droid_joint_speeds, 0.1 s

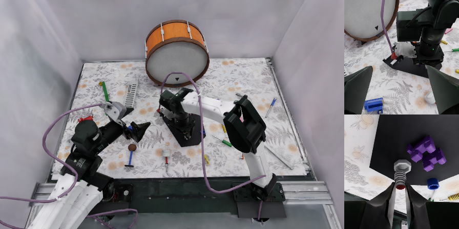R joints 48 123 95 -64 -1 -4, 246 -33 45, -2 -3 -100, 79 -61 0, 14. L joints -20 29 27 -3 22 1, 226 157 250, 74 -67 -8, -67 -74 1, 88. Camera -126 23 853, 51 2 -86, 0 -100 -2

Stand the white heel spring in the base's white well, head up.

[0.00, -0.01, -0.02, 0.02, 0.00, -0.02, 1.00, 0.00, 0.00, 0.00, 0.00, 0.00, 0.00, 0.00]
